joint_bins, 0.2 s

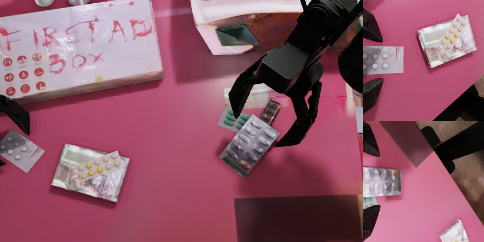R joints -66 -37 70 -76 -11 -15 98, 403 -124 62, -46 29 -84, 61 79 -6, 80. L joints 64 123 29 -86 28 -27 -55, 379 304 12, -22 -34 -91, -85 53 1, 63. Camera 156 -7 856, 32 1 -95, 3 -100 0

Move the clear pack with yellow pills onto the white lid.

128 128 128 128 128 128 128 215 114 122 126 113 130 143 123 171
